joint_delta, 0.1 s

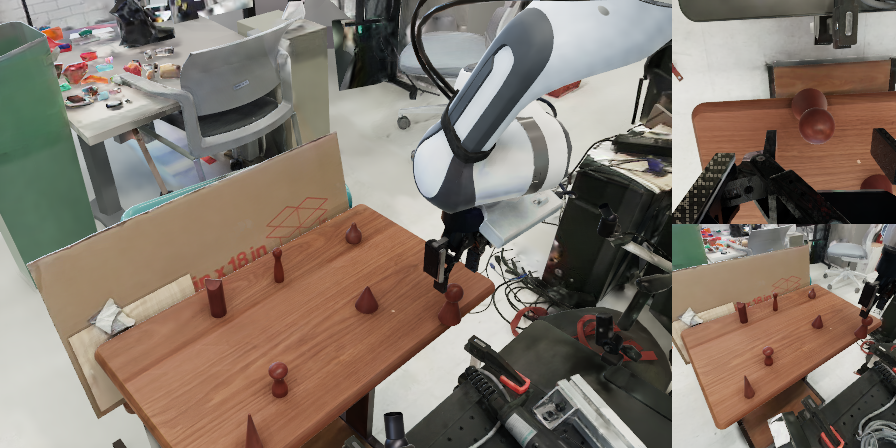R joints -8 10 -10 -146 4 157 -21, 433 -143 93, 0 0 -100, -1 100 0, 71. Camera 25 443 713, 61 -51 -60, -64 -77 0

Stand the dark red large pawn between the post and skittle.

R500510501501506508500499
